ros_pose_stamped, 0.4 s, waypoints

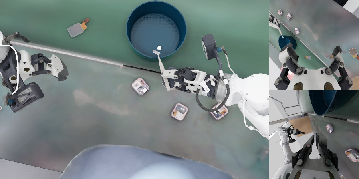R 411 -25 111, 13 92 -36, -16 -34 -93, 4. L 302 257 180, -19 -54 -82, -61 72 -33, 120. Camera 181 8 983, 19 4 -98, 21 -98 0
right_pose: {position: {x: 0.4112, y: -0.0253, z: 0.1109}, orientation: {x: -0.819, y: 0.102, z: -0.009, w: 0.565}}
right_gripper: {position: 0.0041}
left_pose: {position: {x: 0.3024, y: 0.2567, z: 0.1798}, orientation: {x: 0.285, y: -0.911, z: 0.238, w: 0.180}}
left_gripper: {position: 0.1196}

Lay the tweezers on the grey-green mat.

right_pose: {position: {x: 0.4359, y: -0.0016, z: 0.1134}, orientation: {x: -0.803, y: 0.104, z: -0.019, w: 0.586}}
right_gripper: {position: 0.0000}
left_pose: {position: {x: 0.3018, y: 0.2561, z: 0.1796}, orientation: {x: 0.287, y: -0.909, z: 0.239, w: 0.183}}
left_gripper: {position: 0.1202}
